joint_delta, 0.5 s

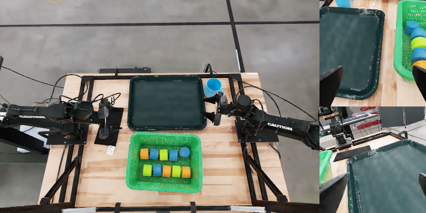R joints -32 33 1 22 -19 10, 98 -210 158, 24 96 -17, 94 -28 -22, 80. L joints 1 36 29 -25 -5 -3, 18 201 197, 10 -83 -54, -99 -12 0, 80. Camera -301 4 1036, 42 1 -91, -1 -100 -1

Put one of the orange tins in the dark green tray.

R581579593421501529500 L500500500500499500500
